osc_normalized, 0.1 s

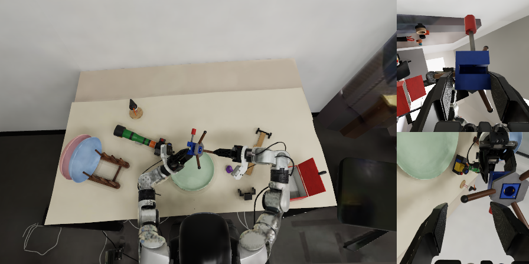R 341 -77 183, 30 85 -44, -19 50 84, 52. L 343 36 193, 38 -76 53, -19 50 85, 41. Camera 29 24 1023, 43 -3 -90, -3 -100 1

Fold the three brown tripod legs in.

[0.013, 0.040, -0.003, 0.005, -0.020, -0.013, -0.25, 0.000, 0.000, 0.000, 0.000, 0.000, 0.000, 1.00]
